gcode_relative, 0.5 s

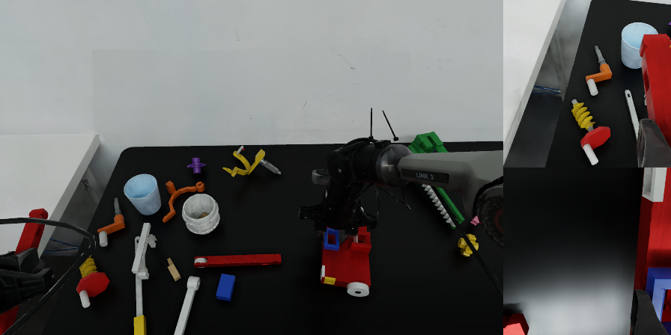R 358 -119 53, -2 0 -100, -19 -98 0, 30. L 199 324 290, 79 11 -61, 14 -99 0, 18. Camera 20 25 635, 68 3 -73, -1 -100 -4

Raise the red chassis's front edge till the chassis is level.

T1 G91 G1 X-0.2 Y-0.3 Z-0.2 A0.0 B0.0 C0.0 S0.0
T2 G91 G1 X0.0 Y0.0 Z0.0 A0.0 B0.0 C0.0 S0.0
